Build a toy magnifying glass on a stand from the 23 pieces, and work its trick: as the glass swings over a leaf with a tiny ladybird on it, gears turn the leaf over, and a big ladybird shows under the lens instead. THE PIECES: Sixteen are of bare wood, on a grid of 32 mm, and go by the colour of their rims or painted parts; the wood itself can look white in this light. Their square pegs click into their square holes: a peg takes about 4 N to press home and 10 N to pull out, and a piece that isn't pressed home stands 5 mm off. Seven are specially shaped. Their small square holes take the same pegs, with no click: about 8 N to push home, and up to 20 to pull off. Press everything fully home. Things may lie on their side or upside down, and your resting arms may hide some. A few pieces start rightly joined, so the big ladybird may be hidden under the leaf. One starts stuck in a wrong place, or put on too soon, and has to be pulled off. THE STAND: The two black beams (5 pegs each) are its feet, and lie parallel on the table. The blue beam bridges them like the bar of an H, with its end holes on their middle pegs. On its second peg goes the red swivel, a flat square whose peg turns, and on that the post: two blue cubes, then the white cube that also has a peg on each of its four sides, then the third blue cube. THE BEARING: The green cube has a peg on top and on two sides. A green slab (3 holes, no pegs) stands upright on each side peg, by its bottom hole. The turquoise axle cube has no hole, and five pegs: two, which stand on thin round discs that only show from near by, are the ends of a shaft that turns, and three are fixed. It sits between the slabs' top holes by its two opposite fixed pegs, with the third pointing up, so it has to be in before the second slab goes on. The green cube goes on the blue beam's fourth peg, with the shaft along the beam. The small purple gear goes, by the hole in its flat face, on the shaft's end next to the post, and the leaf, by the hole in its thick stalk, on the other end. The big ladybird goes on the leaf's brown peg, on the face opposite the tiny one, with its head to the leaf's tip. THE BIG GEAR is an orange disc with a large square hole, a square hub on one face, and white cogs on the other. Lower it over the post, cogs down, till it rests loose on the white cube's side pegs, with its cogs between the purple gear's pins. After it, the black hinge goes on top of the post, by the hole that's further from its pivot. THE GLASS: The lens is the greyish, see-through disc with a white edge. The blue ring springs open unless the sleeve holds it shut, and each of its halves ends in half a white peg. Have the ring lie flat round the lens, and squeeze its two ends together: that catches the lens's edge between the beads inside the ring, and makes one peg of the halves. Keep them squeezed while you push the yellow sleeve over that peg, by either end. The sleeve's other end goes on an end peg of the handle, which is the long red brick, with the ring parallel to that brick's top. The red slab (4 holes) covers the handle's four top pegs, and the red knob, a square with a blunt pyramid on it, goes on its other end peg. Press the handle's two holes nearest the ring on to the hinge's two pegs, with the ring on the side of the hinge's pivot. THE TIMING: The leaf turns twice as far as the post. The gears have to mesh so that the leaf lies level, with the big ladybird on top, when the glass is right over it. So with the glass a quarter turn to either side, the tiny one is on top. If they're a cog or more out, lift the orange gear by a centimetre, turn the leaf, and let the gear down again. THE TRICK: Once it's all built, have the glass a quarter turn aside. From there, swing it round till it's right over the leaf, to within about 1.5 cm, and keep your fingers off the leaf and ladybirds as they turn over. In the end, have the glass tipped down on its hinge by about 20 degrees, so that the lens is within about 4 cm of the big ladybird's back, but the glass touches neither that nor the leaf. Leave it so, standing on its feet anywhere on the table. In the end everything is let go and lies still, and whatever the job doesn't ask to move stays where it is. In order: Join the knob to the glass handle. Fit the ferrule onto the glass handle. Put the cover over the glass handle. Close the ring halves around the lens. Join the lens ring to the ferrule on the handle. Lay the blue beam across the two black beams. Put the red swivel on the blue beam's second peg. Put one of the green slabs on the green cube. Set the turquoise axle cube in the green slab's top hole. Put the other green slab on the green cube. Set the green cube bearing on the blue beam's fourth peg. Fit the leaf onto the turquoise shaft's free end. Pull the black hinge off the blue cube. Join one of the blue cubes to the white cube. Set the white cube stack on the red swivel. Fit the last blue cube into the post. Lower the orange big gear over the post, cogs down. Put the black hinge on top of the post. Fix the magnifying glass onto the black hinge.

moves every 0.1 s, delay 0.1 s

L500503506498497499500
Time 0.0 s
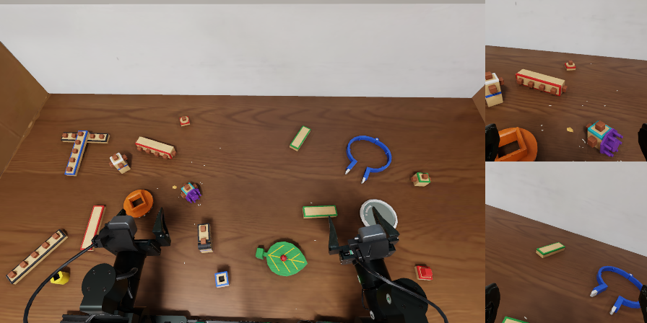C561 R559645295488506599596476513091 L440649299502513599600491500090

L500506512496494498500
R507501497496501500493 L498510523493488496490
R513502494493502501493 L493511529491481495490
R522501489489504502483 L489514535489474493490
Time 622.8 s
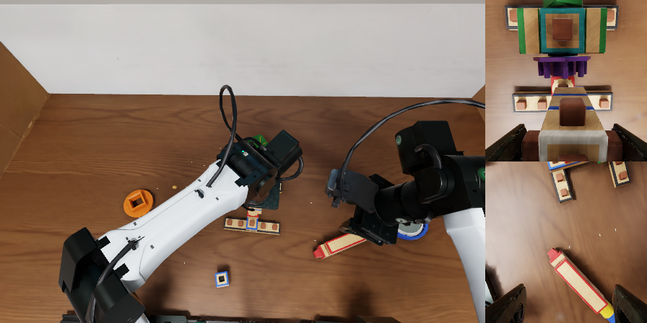C561 R549629288466593514540501592056 L506652307505597524599497488054

R504501500500502497500 L495505503503498503490
R504501500500502497500 L495504503503498503490
R504501500500502497500 L495504503503498503490
R504501500500502497500 L495504503503498503490
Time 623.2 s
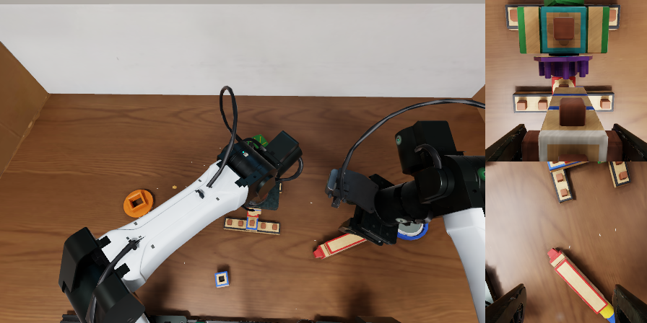C561 R549629288466593514540501592056 L506652307505597524599498488054

R503501499500502497500 L495504503503498503490
R502501499 L496503502502498502490
L498501501
hold
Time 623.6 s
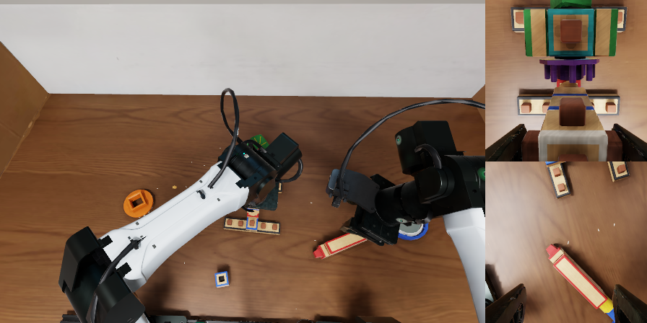C561 R550629288468594514542501591056 L505653308503597526599500489054

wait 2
L498494501501500498490
L496488502502501495490
L497489502502501495490
L499490500502501496490
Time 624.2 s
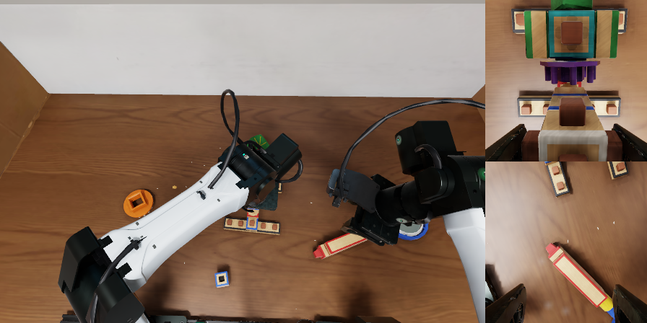C561 R550630288469594514542501591056 L505653308503596527599500489054

L500496500500501497490
L500501499499500499490
L500503499
L501505499499500500490
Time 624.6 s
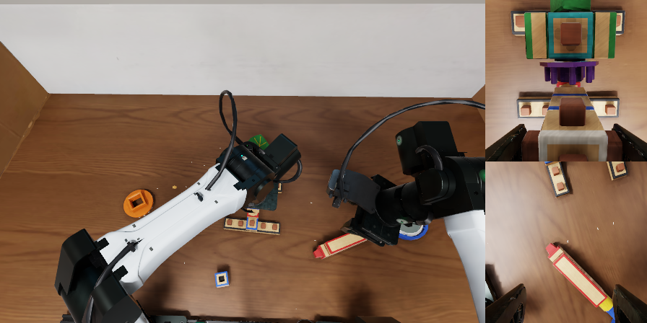C561 R550629288469594514542500591056 L505653308504596528599499488054

L501508499
L501508499498500501490
L500509499
L500509500
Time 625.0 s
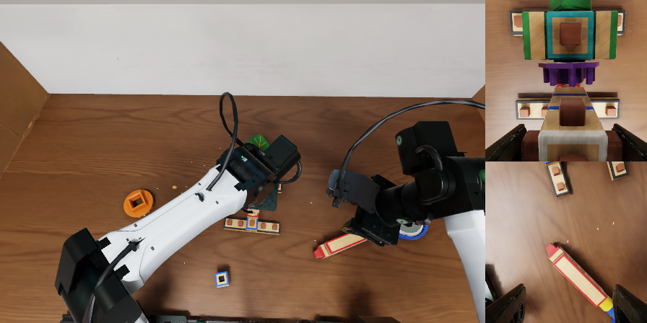C561 R550629288469594514542500591056 L505654308504596528599499488054

L500508500
L500507500
L500506500
L500506500
